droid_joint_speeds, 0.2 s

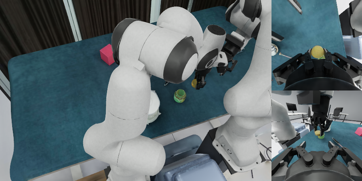R joints -17 29 -17 -124 34 82 141, 319 -312 107, -40 85 -34, 90 43 3, 85. L joints -39 16 -19 -130 8 143 2, 278 -203 97, -2 2 -100, -94 35 3, 43. Camera -256 300 1055, 52 -18 -84, -34 -94 0

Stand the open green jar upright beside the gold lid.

[-0.06, 0.01, -0.04, 0.11, -0.07, -0.11, -0.01, 0.00, -0.08, 0.25, 0.06, 0.12, 0.11, 0.11, -0.08, 0.96]
